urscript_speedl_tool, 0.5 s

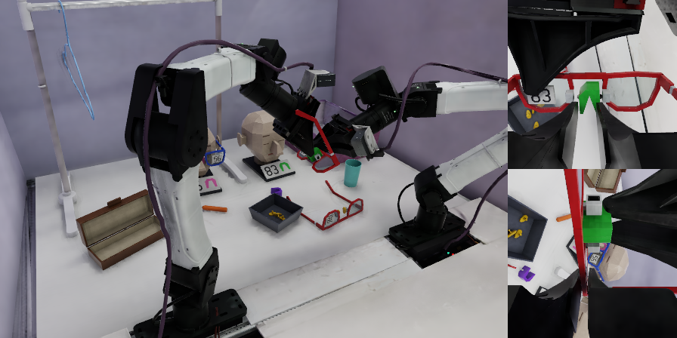R 139 383 779, -85 46 -25, -48 -87 4, 4. L 123 353 728, 79 61 8, 24 -19 -95, 19. Camera 610, 0 49 87, 100 -1 0

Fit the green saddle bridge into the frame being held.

speedl(in_tool([0.000, 0.002, 0.000, -0.01, 0.00, 0.00]), a=5) # right
rq_move(255) # right
speedl(in_tool([0.002, 0.003, -0.002, 0.00, 0.01, 0.00]), a=5) # left
rq_move(255) # left
